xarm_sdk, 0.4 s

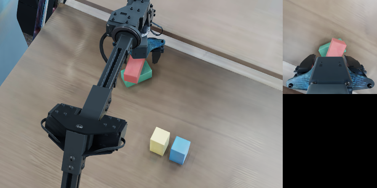R 444 82 87, 0 1 -100, -49 87 0, 53. Camera 10 -139 851, 41 21 -89, 45 -90 0
arm.set_servo_cartesian([443.8, 81.8, 87.4, 179.8, 0.4, -150.7])
arm.set_gripper_position(839)

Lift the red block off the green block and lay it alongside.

arm.set_servo_cartesian([441.7, 83.6, 85.7, 179.9, -0.2, -150.7])
arm.set_gripper_position(850)
